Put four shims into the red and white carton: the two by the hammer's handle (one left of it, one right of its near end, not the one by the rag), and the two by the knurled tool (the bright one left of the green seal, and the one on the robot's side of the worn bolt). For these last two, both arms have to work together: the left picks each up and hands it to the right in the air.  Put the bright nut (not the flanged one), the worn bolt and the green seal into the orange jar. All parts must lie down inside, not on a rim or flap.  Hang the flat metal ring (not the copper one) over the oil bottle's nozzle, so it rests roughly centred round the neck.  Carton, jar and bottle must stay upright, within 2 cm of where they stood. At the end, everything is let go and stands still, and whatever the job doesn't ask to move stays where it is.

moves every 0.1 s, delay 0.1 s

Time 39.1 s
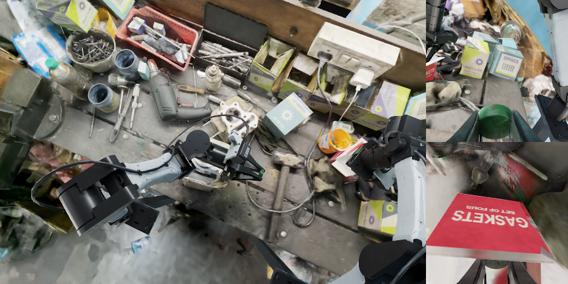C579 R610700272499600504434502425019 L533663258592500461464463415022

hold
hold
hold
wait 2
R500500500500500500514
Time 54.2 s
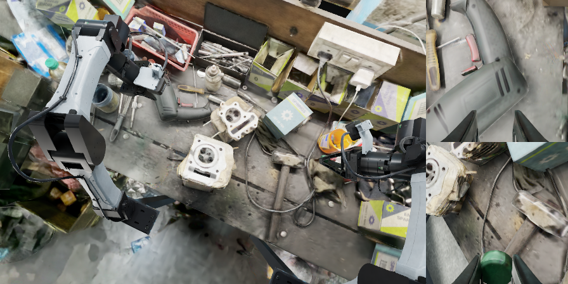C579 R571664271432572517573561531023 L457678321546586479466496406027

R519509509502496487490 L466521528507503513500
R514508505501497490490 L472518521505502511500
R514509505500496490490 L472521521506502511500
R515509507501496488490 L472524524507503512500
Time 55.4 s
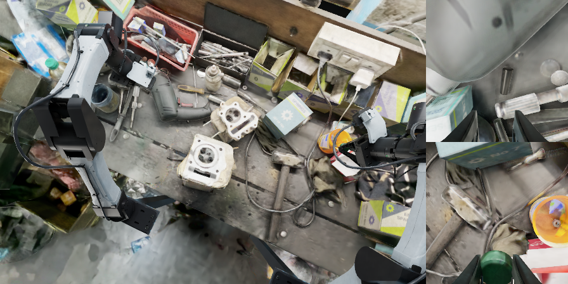C579 R588668280465591520585522547023 L438696339518598499460506409027

R526523518500490476490 L496510496497500502500
R523525514497490477490 L496510496497500502500
R519525511496490479490 L497509496497500502500
R516523509495492482490 L497509496497500502500
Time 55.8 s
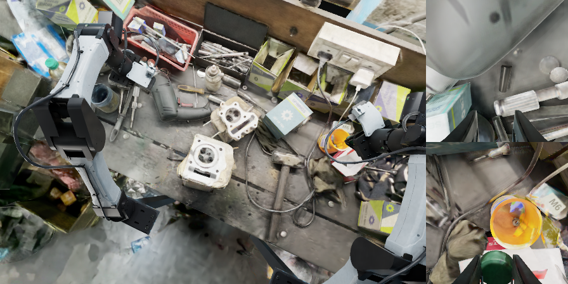C579 R596673285485597520583501556023 L437696339517599499460505409027

R511517505495494488490 L498508496
R507517503495495490490 L499505497
R504517502495495492490 L500502499
R501517501494495493490
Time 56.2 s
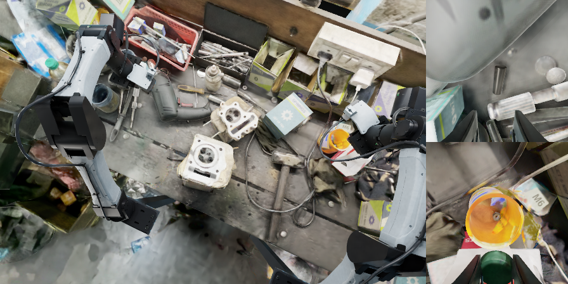C579 R601677287497598517579492561023 L437698339515599496459503409027

R500520500493496494490
R501521500493496494490
R501518501494496494490
R501516501495496494490
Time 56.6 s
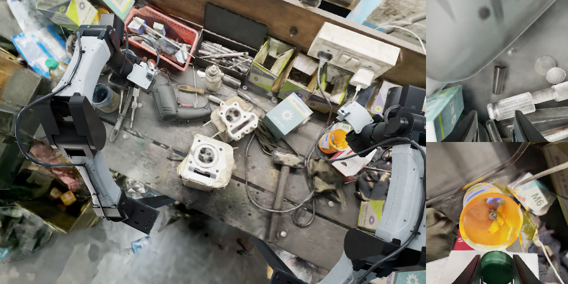C579 R601680288502599513576490565023 L437698338515599496459503409027

R500514501496497496490
R499512500496498498490
R498512499496499499490
R498512499496500500490
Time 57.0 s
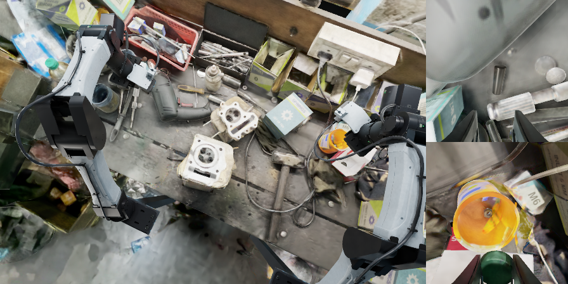C579 R602681288506599513573487567023 L437698338515599496459503409027

R497510499497500500490
R497509499
R497507499
R498506499
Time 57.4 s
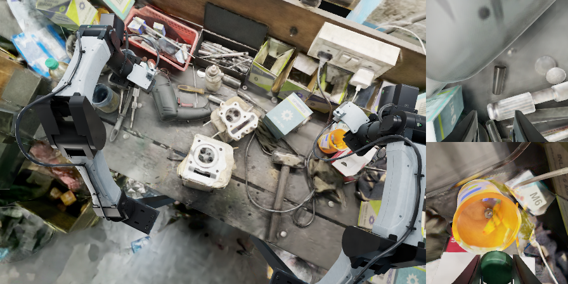C579 R602682288506599511573488567023 L437698338515599496459503409027

R499505498
R500502498
hold
hold
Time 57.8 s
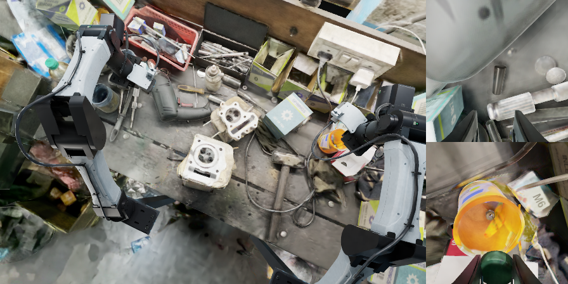C579 R602684288506599510573489568023 L437698338515599496459503409027

hold
hold
hold
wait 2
R500498500
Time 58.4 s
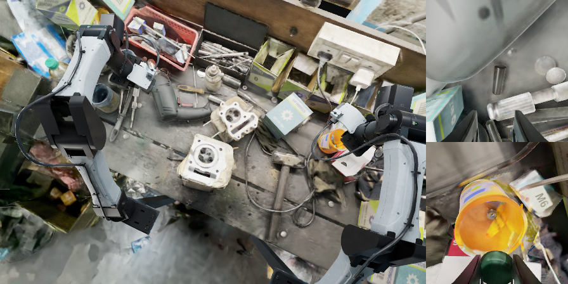C579 R602685288506599509573490568023 L437698338515599496459503409027

R500498500
R500508501498500500490 L502510498499502500500
R500517502497500501490 L504519497497504501500
R500517502497500501490 L503519496496504501500
R501523502496500501490 L502520495496504502500
R501526503497500501490 L502519496498504502500
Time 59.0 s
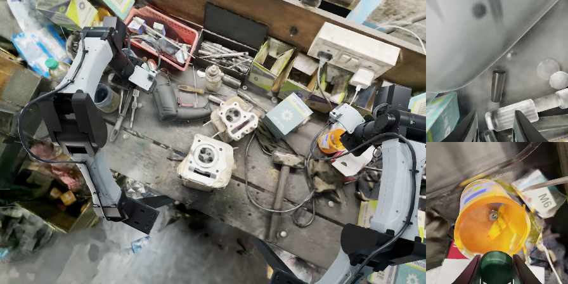C579 R602686288505600508573491568023 L437702338515599494458500409027

R501526503497500501490 L501518497498504502500
R501520501497500501490 L501514496498503502500
R501513501 L500509496498502501500
R501509502 L501503498
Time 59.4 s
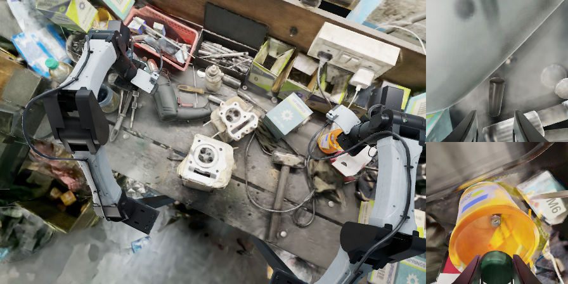C579 R602691288505600506573493568023 L437706338514599492456499410027

R501509502 L501502498
R501508501 L501502498
R501505500 L501502498
R501506500 L501506498
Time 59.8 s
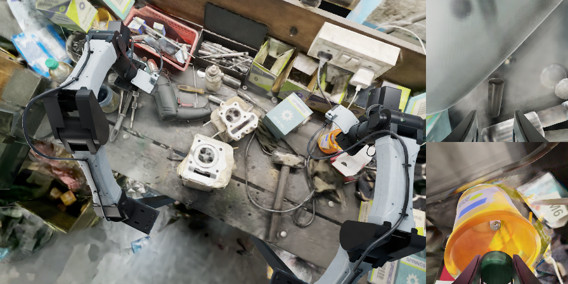C579 R602693288505600505573493568023 L437706338514599491456498410027

R501508501 L501509498
R501510500 L501510499
R501508499 L501510498
R501507499 L500511497
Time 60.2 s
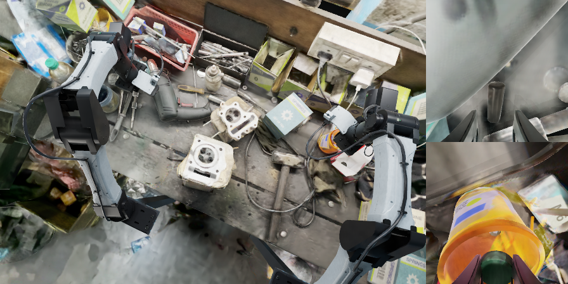C579 R602696289505600505573493568023 L437708338514599492455499411027

R502505500 L500513494
R502505500 L499515492
R501502500 L499514491497500501500
L498510493497500501500
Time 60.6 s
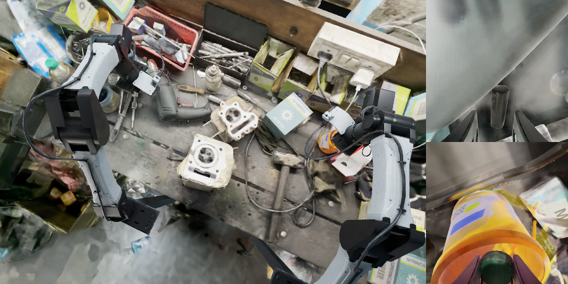C579 R602698289505600505573493568023 L438710338514599493455500411027

L498506497
R501499499 L498506496
R501499499 L498506496
R501498500 L498506496
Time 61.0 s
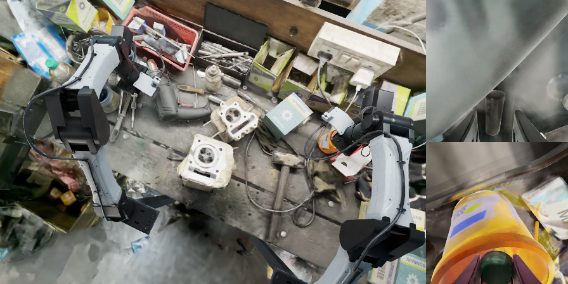C579 R602699289504600504573494568023 L438710337514599492455500411027

R501496501 L498506496
R501496501 L498506496
R501496501 L498506496
R500496501 L498506496
R500496501 L498506496
R500496501 L498506496
R500496501 L498506496
R501496501501499500514 L498506496498499501473
R501496501501499500507 L498506496498499501473
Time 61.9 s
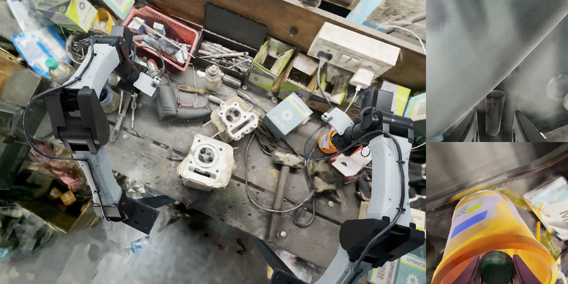C579 R602699288504600504573494568025 L438710338514599493454500411018

R500497501 L498506496498499501491
R500497501 L498506496498499501491
R500497501 L498506495498500501491
R500497501 L498506496
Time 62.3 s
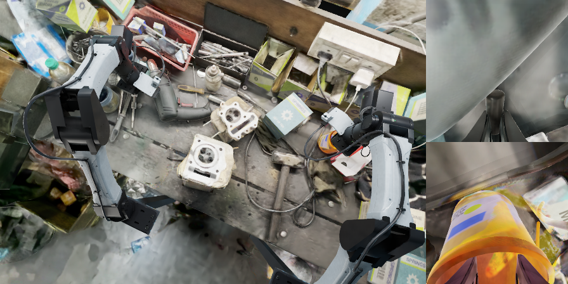C579 R602699288504600504573494568030 L438710338514599493454500411010

R500497501 L498506495
R501482505503500499500 L499483500500499501491
R502466509505500498500 L501461504502499501491
R501460508505500499500 L506442500501499496491
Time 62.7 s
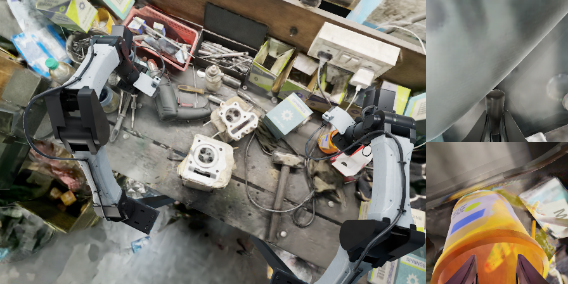C579 R602695289505600506573492568030 L437710336513599490454498411010

R500468505503500500500 L512429500503499490491
R496482499501498503500 L522436490502499486491
R492491496500496506500 L528444486503498483491
R488491493500495509500 L532452481502498482491
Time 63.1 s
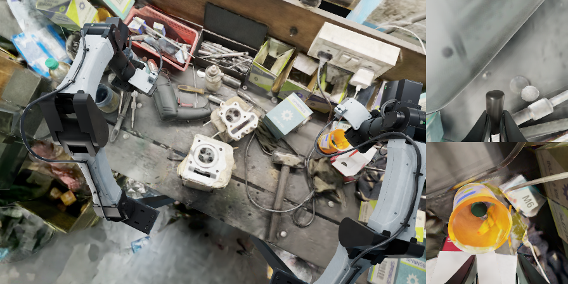C579 R602679290506599513572487568030 L440697332519597483455493411010

R490491496501496508500 L527463486502499486491
R488488494503496508500 L530469480499499486491
R484486489503495509500 L532472475497498485491
R479480483503494511500 L536470468496498484491
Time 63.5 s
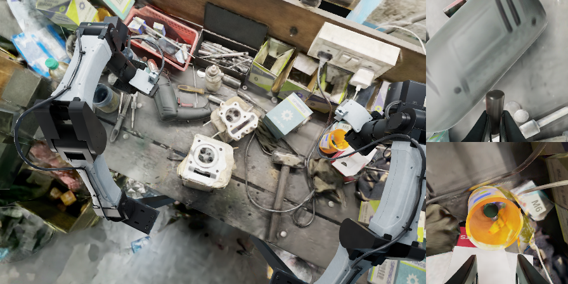C579 R598677288499599513569491572030 L447691326530593480454496411010

R483480487503496509500 L529471479499497487491
R482482488504496509500 L530469479499497486491
R479488484502495510500 L533469476498496485491
R475487480502494512500 L538467471496496484491
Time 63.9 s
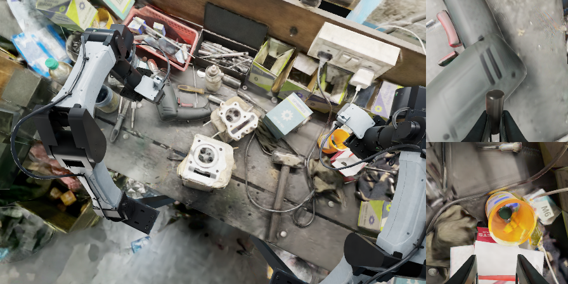C579 R593670284492598516566494575030 L454688318540588475454496411010

R480488486503496509500 L530470480498496487491
R478487487504496509500 L531470480498496486491
R475488485503495510500 L533471476497496485491
R471487481502494512500 L539469471496496483491
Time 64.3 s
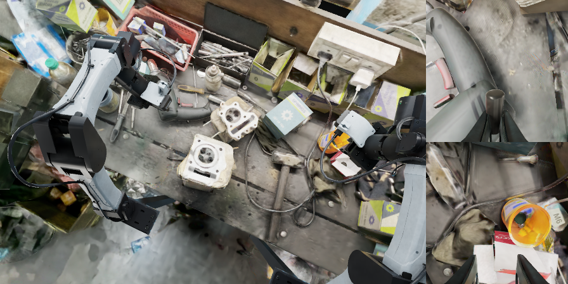C579 R588666279484597518563496577030 L463684311549582470454495411010

R478490487502496509500 L530471481499496486491
R475489488503495510500 L530471482498495485491
R471489486503495510500 L533472480498495484491
R466487484504493511500 L539470473496496482491
